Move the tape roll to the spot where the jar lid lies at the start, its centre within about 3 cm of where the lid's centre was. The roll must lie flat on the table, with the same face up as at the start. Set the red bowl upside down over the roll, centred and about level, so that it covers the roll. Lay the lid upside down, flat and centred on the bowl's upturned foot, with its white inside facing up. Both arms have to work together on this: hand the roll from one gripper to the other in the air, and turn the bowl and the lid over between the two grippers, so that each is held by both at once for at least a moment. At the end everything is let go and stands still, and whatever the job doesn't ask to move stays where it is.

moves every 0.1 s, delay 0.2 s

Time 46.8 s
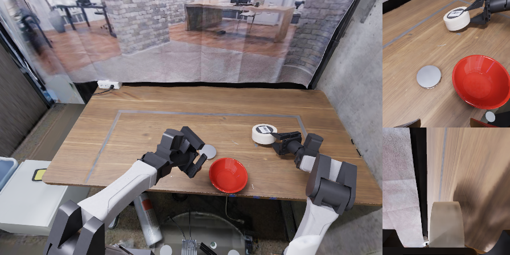C548 R597689403473535590509594466045 L505669355559561553564504424074

R498505498
R498504498
R498504498
R498504498
R498504498
R498504498
R498504498
R498504498
R498504499
R498504499495500499515
R498505499491500498515
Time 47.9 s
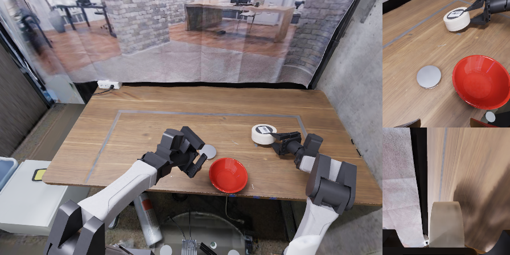C548 R596689403472535590509594467045 L505669356559561553564504424074

R498505499488500497527
R500503501487500496513
R503500503487501494508 L501502499497499499480
R505502503485502492500 L502504498495498498480
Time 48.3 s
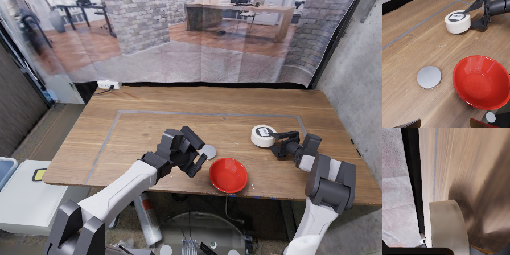C548 R595692402470542586510591459074 L505669356559561553564504424074

R505505502483503491500 L504507495489495496492
R504508500482502491500 L505511492484493495509
R506508493486502493500 L506514489478491494500
R508509487490502495500 L505517485474490494500
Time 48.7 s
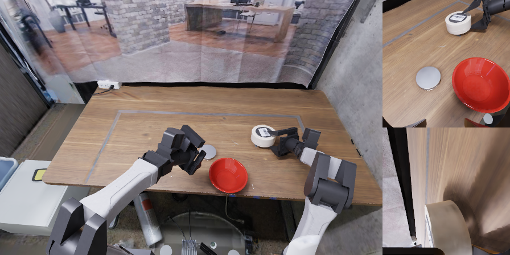C548 R595691403472553580514584448072 L507669357559561552567498426054

R510510481492503497500 L504518482472489495500
R512506479494503497500 L504518480472488495500
R512500480496502497500 L504517478471487495500
R514495479497502497500 L504516478471487495500
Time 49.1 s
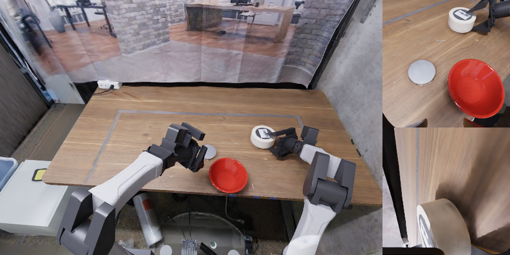C548 R594695400472559576516581443071 L509672356559568544573479435054

R513488481497502497500 L504515479471487496500
R511482483498502497500 L504514479472487497500
R508468483498502497500 L503512480474487497500
R506455482499503497500 L502511480475487498500
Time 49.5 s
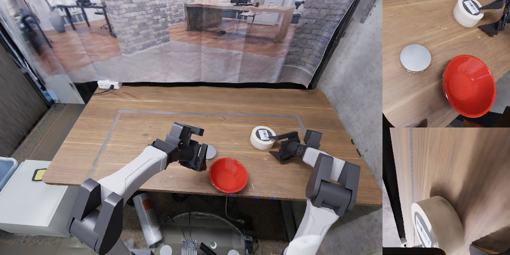C548 R596694396473560575516580442071 L511675353557574535579462451054

R505449482500503497500 L502509481477489498500
R501448481500505498500 L502508483478489499500
R497452480499507498500 L501508484479489499500
R494461480498508499500 L501507485480490500500
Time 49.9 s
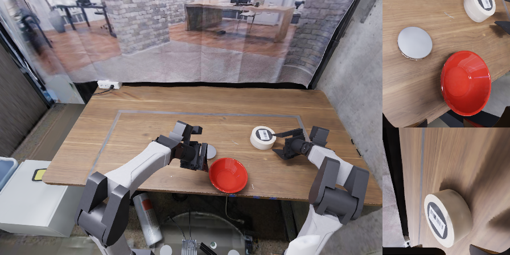C548 R596681393474558577517581444071 L513677350556579526582453468054

R493463479497510500500 L501507485480490500500
R489462480498511500500 L501507485479489500500
R487464480498512500500 L501506484480489500500
R488465480499512500500 L501506485481490500500
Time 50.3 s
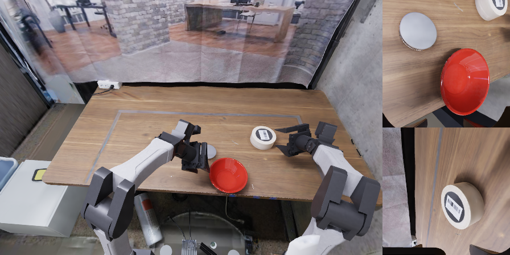C548 R594669388479557579514582445071 L514678349554582520584448483054

R492470482499512500500 L500505486483491501500
R496476483499511501500 L500504488485493501500
R498482485498510501500 L499504488487494501500
R499486486497509501500 L499504489489495501500
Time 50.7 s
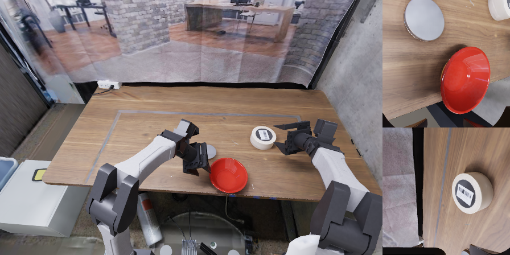C548 R588658384484554582511584447071 L516679347553584514585447497054

R499488487497508500500 L498504489490496501500
R500491489497507500500 L498504490492497501500
R501492489498506500500 L498503491492497501500
R501493489498506500500 L498503491492497501500
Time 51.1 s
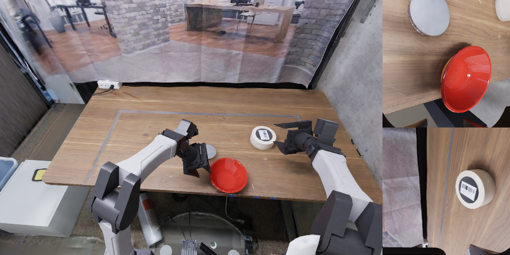C548 R587655382486554583507584447071 L516679346553584511584447503054

R501493488498506499500 L498503491492497502500
R500490489499506499500 L499504491492497502500
R500489490499506499500 L499504491492497502500
R501492491498505499500 L498504491493498501500
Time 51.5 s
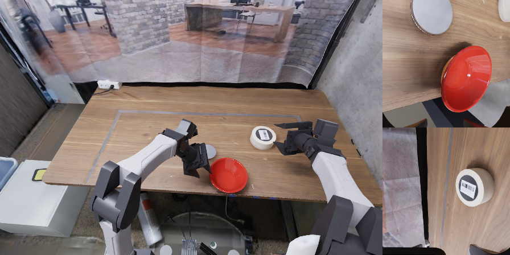C548 R586653380488553584506585447071 L516679346553585509584447508054

R503495492498505499500 L498503491494499501500
R504498493497505499500 L498503491495499501500
R503498493497504499500 L497503492495499502500
R503498493497504499500 L497503492495499502500
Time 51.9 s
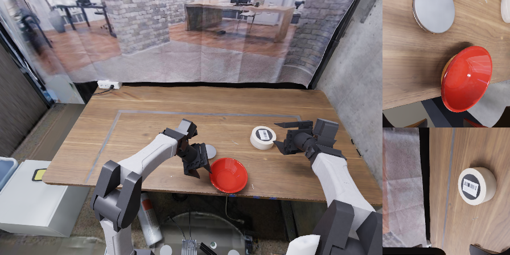C548 R585652380489553584505585447071 L516679346553585509584447510054

R503498493498504499500 L497503492495500502500
R503497493498504499500 L497503492496500502500
R503497493498504499500 L498504492496500502500
R503496494498504499500 L497504492496500502500
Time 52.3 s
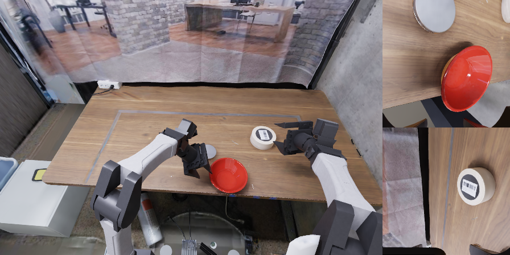C548 R585652380489553584505585447071 L516679346552585508584447510054

R503496494498503499500 L497504492496500502500
R503496494498503499500 L497504492496500502500
R503496494498503499500 L497504492496500502500
R503496494498503499500 L497504492496500502500
R503496494498503499500 L498504493496500501500
R503495495499503499500 L498503494497500501500
R502494496 L499503496
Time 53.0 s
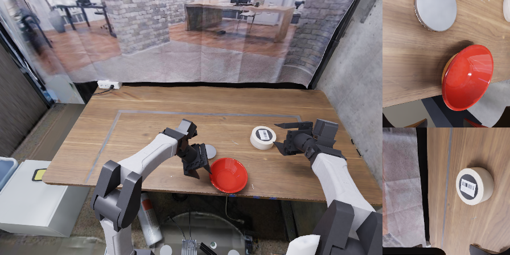C548 R585653379490555583504584445071 L516679345552585507585448511054

R502496498 L499502497
R501498500 L500502497
R501500500 L500502498
L500502498
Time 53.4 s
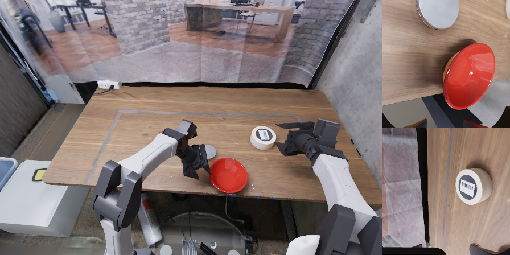C548 R586651378491555583504584446071 L516679345551586506585448511054

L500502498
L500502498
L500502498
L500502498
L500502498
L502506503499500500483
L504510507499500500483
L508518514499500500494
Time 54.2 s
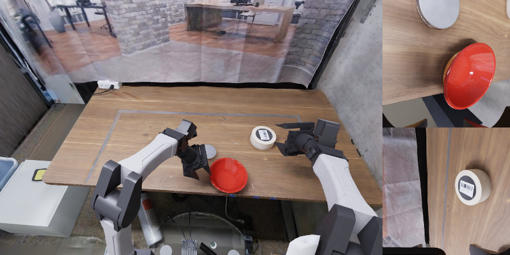C548 R586651378492555583504584445071 L516680344551586506585448512044

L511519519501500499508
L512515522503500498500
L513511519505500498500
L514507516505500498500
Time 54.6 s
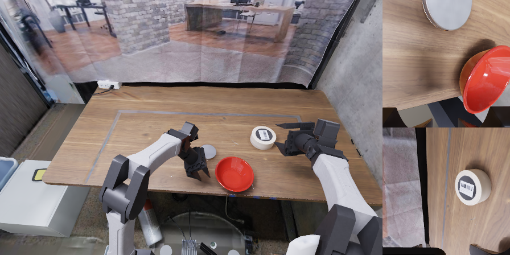C548 R586651378492555583504584445071 L517688347549587501586451515038

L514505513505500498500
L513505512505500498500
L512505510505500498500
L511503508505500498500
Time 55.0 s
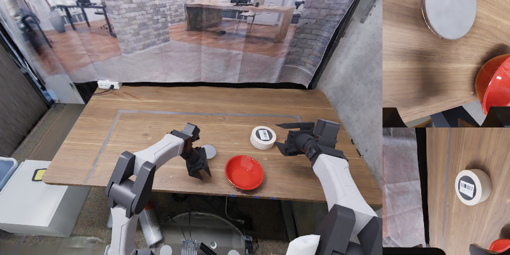C548 R586651378492555583504584445071 L519691349550587502586451515038

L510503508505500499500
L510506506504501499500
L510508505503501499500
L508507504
